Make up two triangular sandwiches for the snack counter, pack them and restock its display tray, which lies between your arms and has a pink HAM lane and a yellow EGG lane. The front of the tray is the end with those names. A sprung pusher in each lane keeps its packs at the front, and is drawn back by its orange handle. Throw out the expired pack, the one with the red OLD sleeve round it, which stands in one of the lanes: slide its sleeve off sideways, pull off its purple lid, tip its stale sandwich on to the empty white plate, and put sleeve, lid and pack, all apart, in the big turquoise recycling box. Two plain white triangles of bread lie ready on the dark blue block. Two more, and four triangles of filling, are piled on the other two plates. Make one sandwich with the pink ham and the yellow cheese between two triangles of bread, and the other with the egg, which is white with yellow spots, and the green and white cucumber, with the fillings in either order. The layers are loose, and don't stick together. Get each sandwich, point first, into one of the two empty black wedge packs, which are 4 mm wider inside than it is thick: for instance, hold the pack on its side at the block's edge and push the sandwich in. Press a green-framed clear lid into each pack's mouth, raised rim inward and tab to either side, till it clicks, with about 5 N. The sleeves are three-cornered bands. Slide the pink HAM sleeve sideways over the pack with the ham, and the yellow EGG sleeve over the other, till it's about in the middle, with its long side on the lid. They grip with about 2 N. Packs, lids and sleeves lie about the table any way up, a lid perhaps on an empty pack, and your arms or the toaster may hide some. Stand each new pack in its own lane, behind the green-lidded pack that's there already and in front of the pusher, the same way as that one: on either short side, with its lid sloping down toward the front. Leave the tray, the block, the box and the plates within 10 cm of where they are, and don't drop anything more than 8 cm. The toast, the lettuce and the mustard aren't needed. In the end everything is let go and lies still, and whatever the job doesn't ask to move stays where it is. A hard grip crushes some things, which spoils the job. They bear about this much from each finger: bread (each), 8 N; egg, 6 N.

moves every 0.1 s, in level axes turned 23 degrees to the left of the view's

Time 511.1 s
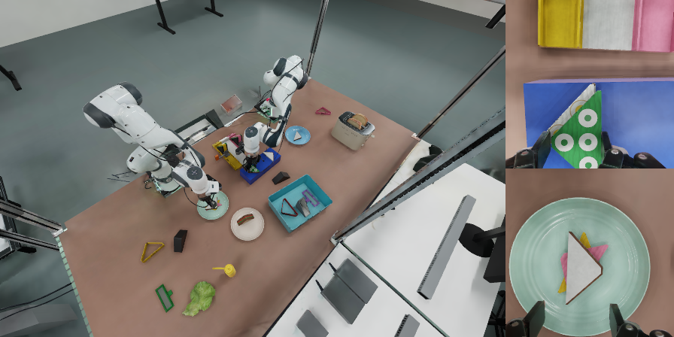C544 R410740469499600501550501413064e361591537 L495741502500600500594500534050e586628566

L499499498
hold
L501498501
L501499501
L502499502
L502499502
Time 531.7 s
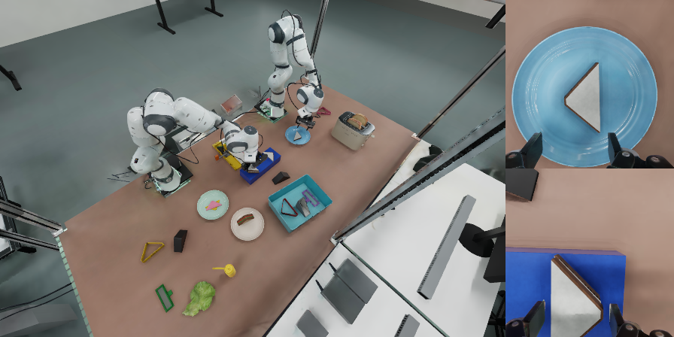C544 R493739503499600501406499466065e399603525 L623741550500599514429490569065e603593623

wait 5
R500498500
R500496500
R498486499500499500500
R497476499
R482470495500493499500
R467467491501488499500
R441478485501480499500
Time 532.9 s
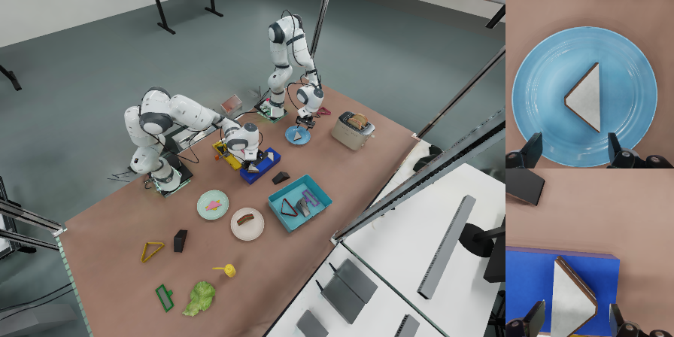C544 R491732501498600499409498459065e395600526 L623741550500599514429490569065e603593623

R418491481502475499500
R402502480503472499500
R396508480503470497500
R396510479502470496500
R398510479501469495500
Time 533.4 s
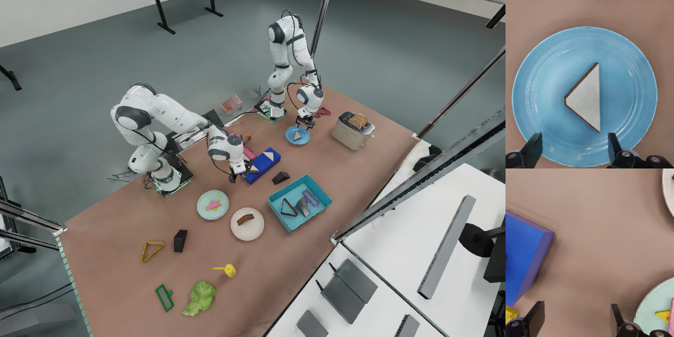C544 R459735491495600501431497428065e380594532 L623741550500599514429490569065e603593623

R399510479501469495500
R401510479501469495500
R403509479501469495500
R405509479500470494500
R417508482500473494500
